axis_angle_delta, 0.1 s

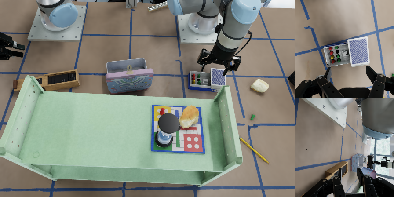R 305 -420 136, -17 85 -50, -10 49 87, 40. L 374 336 113, 0 0 -100, 25 97 0, 85. Camera 889 38 807, -49 5 -87, 1 100 5

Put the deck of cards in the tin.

right position: 0.0 0.0 0.0; rotation: 0.34 0.93 0.15 0.1; gripper: 4.0
left position: -0.1 4.7 -2.4; rotation: 0.00 0.00 1.00 11.2; gripper: 8.4
